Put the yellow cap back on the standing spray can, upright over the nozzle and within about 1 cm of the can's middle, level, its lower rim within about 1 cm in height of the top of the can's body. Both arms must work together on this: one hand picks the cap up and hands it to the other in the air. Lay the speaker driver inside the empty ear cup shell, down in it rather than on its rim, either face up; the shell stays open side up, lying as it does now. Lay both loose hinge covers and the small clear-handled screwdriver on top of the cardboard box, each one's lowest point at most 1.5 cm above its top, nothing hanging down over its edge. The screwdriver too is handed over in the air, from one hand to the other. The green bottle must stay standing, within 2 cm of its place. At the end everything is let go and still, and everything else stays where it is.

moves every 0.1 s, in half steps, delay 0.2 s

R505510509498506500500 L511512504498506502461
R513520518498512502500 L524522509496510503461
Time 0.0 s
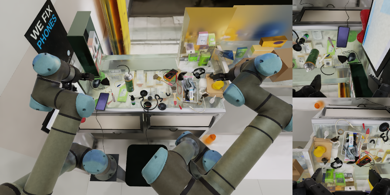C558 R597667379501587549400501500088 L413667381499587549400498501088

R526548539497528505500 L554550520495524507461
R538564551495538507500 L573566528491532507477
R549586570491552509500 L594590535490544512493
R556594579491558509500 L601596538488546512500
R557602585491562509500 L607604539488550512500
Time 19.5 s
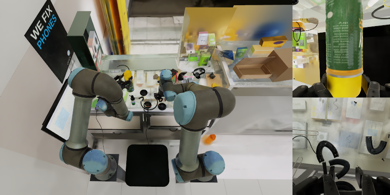C558 R528773409500600500600500510043 L462729440551501586414499551064

R504500501 L502506500
R504500501 L502506500
R506500501 L502506500
R506500501 L502506500
R506498499 L502506500
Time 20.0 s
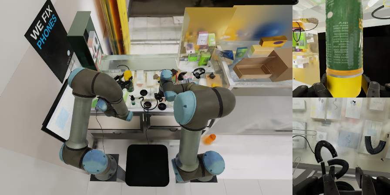C558 R528773409500600500600500510043 L462729440551501586414499551064

R506498501 L502506500
R506498501 L502506500
R506498501 L502506500
R504498501 L502506500
R504498501500500500460 L502506500
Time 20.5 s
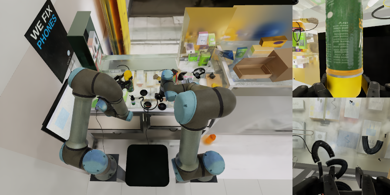C558 R530773409500600500600500510043 L462729440551501586414499551064

R504496501500500500460 L502506500
R506496501500500500460 L502506500
R500500500500500500473 L502506500
R500500500500500500488 L502506500
R498500498500500500490 L502506500
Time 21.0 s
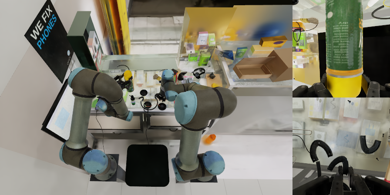C558 R531773409500600500600500510011 L462729440551501586414499551064

R497498496498500500490 L502506500
R497498496500500500490 L502506500
R498498498 L502506500
L502506500
L502506500
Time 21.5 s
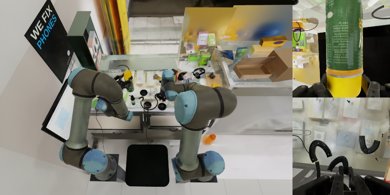C558 R531773409500600500600500510011 L462729440551501586414499551064

L502506500
R498482500 L502506500498500500521
R500468500 L502506500498500500521
R506432501500498500490 L502506500498500500521
R510408503500496500490 L502500500500500500513
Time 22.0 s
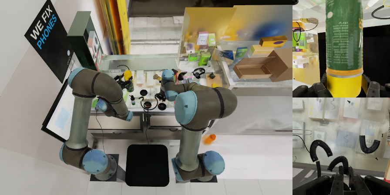C558 R531770409500600500600500510011 L462730440551502586414500551071

R533384507500488500490 L497500492492496501500
R552382511498482498490 L492500485484494500500
R585398516498470498490 L479500469468488503500
R602416521497462496490 L470500458456484502500
R627446522497454496490 L458506448442478506500
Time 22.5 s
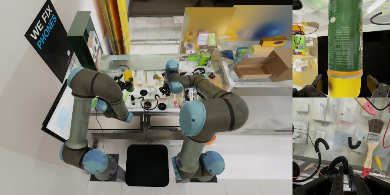C558 R539747410501600499598499520011 L461731437548510587412504548084

R635460525497452496490 L452510446436476505500
R643478525497450496490 L445518454434476506460
R644482527497448496490 L444524462434476506460
R645486525497448496490 L437534473434476506460
R645486525497448496490 L436536479432474506464
